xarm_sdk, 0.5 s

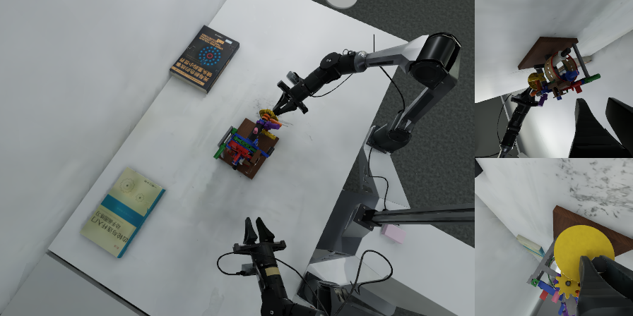R 389 -166 91, 40 68 -61, -86 6 -50, 13. L 281 217 177, 60 -65 -47, 80 49 36, 27. Camera 321 237 876, 13 -22 -97, -87 -49 0
right.set_servo_cartesian([388.5, -165.8, 91.3, -140.5, 37.8, -67.2])
right.set_gripper_position(122)
left.set_servo_cartesian([281.3, 217.3, 177.0, 142.4, 53.9, 89.5])
left.set_gripper_position(241)

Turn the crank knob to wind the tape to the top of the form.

right.set_servo_cartesian([377.1, -165.6, 74.1, -140.5, 37.7, -67.3])
right.set_gripper_position(22)
left.set_servo_cartesian([281.4, 217.3, 177.0, 142.4, 53.9, 89.6])
left.set_gripper_position(236)
